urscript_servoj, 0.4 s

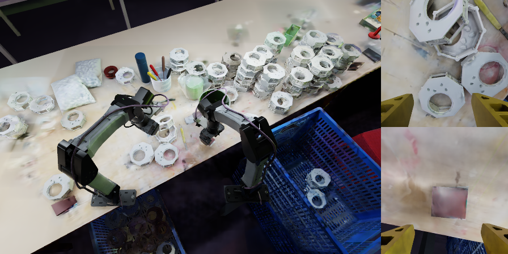R joints 29 104 72 -60 0 -15, 274 -160 61, -3 -2 -100, 69 -72 -1, 65. L joints -31 90 82 -69 0 2, 279 143 178, 19 -12 -97, -55 -84 0, 59. Camera -183 -30 979, 50 -2 -87, -4 -100 1
servoj([0.5024, 1.8087, 1.2481, -1.0450, -0.0005, -0.2606]) # right
rq_move(78) # right
servoj([-0.5366, 1.5752, 1.4296, -1.1989, 0.0060, 0.0396]) # left
rq_move(97) # left

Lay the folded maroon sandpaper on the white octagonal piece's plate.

servoj([0.5007, 1.8063, 1.2412, -1.0135, 0.0021, -0.2707]) # right
rq_move(76) # right
servoj([-0.5351, 1.5380, 1.4318, -1.2186, 0.0121, 0.0429]) # left
rq_move(94) # left
